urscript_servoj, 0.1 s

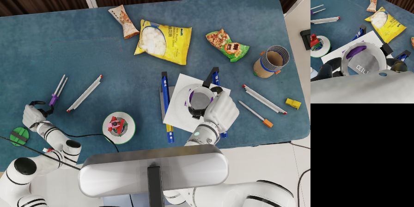R joints 149 -54 -10 -115 105 83 -13, 371 -164 344, 53 36 -77, 56 -83 -1, 82, tips -1 83 135, -11 154 147, -18 69 92, -34 75 80, -50 77 69. L joints -57 -92 -4 -71 -19 73 1, 491 408 48, 65 -35 -67, 47 88 0, 26, tips -2 98 118, 17 123 146, 21 69 88, 37 74 78, 53 78 69. Camera 199 -6 1119, 22 -3 -97, -11 -99 0
servoj([2.5931, -0.9348, -0.1668, -2.0023, 1.8303, 1.4546, -0.2251]) # right
rq_move(56) # right
set_thumb([-0.001, 0.083, 0.135]) # right
set_index([-0.011, 0.154, 0.147]) # right
set_middle([-0.018, 0.069, 0.092]) # right
set_ring([-0.034, 0.075, 0.080]) # right
set_little([-0.050, 0.077, 0.069]) # right
servoj([-0.9937, -1.6042, -0.0776, -1.2327, -0.3270, 1.2777, 0.0093]) # left
rq_move(191) # left
set_thumb([-0.002, 0.098, 0.118]) # left
set_index([0.017, 0.123, 0.146]) # left
set_middle([0.021, 0.069, 0.088]) # left
set_ring([0.037, 0.074, 0.078]) # left
set_little([0.053, 0.078, 0.069]) # left

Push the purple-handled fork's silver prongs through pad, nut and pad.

servoj([2.5896, -0.9354, -0.1642, -2.0113, 1.7811, 1.4324, -0.2121]) # right
rq_move(170) # right
servoj([-0.9963, -1.6037, -0.0788, -1.2375, -0.3285, 1.2790, 0.0109]) # left
rq_move(176) # left
set_thumb([-0.002, 0.098, 0.117]) # left
set_middle([0.020, 0.069, 0.088]) # left
